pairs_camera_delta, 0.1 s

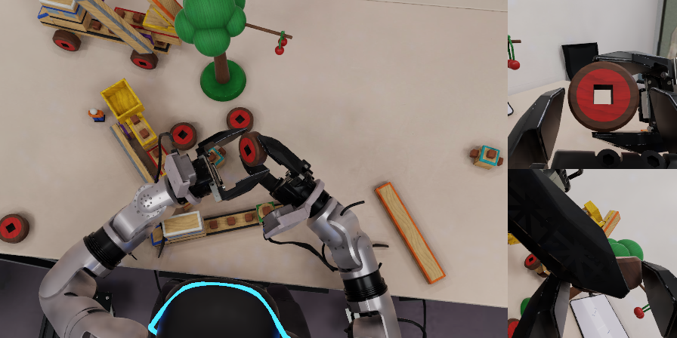R 1 -27 760, -76 -65 -9, 47 -44 -77, 52. L -6 -25 756, 88 -45 -15, 41 88 -24, 68. Camera 917, 0 -27 -96

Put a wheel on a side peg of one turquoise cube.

R: position x=-1 y=+1 z=-1 rotation rx=+0.3 ry=-0.1 rz=-0.2 grip=-40 | L: position x=+0 y=+0 z=+0 rotation rx=+0.1 ry=+0.0 rz=+0.0 grip=+2
